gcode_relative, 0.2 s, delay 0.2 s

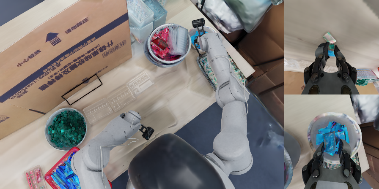R 515 -676 91, 41 -36 -84, -42 -89 18, 46. L 334 -25 12, 0 -1 -100, -36 93 -1, 14. Camera 191 10 1306, 20 -15 -97, -59 -80 0

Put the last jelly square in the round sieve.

T1 G91 G1 X-0.2 Y0.3 Z20.6 A0.0 B0.0 C0.0 S46.1
T2 G91 G1 X0.4 Y-0.2 Z20.6 A0.1 B0.2 C0.0 S0.0
